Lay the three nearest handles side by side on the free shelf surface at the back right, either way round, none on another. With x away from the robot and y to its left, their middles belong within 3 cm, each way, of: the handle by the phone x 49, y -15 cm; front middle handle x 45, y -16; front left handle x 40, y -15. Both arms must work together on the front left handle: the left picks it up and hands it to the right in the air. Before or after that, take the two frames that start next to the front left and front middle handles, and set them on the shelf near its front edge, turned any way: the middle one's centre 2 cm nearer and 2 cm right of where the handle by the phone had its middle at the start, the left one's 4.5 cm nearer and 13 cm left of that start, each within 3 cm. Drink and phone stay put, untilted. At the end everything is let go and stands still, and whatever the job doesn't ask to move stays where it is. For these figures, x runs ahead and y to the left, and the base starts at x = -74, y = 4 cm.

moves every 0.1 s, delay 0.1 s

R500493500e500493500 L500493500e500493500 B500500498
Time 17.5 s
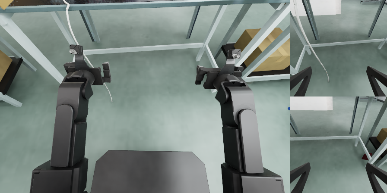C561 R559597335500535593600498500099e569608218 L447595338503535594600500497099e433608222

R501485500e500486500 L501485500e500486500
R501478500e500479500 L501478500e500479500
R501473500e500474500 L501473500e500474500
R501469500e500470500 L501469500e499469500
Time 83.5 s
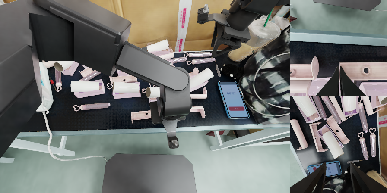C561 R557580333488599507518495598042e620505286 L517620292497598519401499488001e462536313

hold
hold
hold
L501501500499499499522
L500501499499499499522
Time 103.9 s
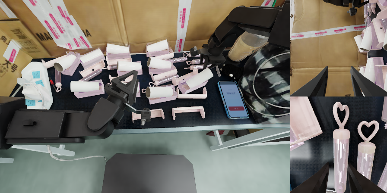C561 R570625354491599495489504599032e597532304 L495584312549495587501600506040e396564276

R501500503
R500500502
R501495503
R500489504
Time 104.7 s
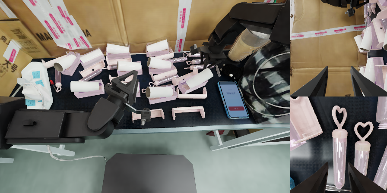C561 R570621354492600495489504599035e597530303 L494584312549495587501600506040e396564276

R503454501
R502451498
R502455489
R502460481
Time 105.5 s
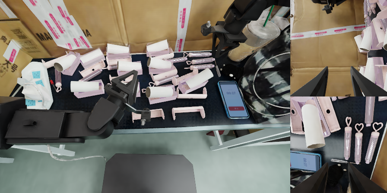C561 R571596348493600496490504599035e609514297 L494584312549495587501600506040e396564276

R498493500
R499496498
R500496499
R500496499
R500496500
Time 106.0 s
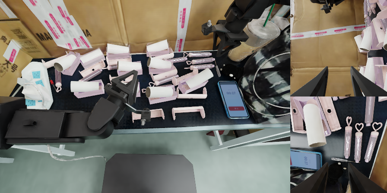C561 R571595348493600496489503599035e609513296 L494584312549495587501600506040e396564276

R500497499
R499497500
R500498501
hold
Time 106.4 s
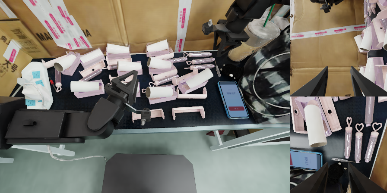C561 R571595347492600496489503599035e610513296 L494584312549495587501600506040e396564276

hold
hold
hold
hold
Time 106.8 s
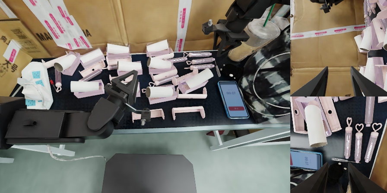C561 R570594347492600496489503599035e610513296 L494584312549495587501600506040e396564276

hold
hold
hold
hold
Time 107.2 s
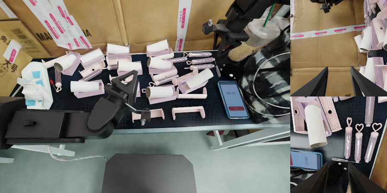C561 R570594347492600496489503599035e610513296 L494584312549495587501600506040e396564276

hold
hold
hold
hold
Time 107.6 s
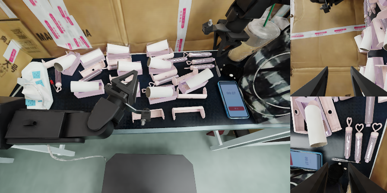C561 R570594347492600496489503599035e610513296 L494584312549495587501600506040e396564276

done
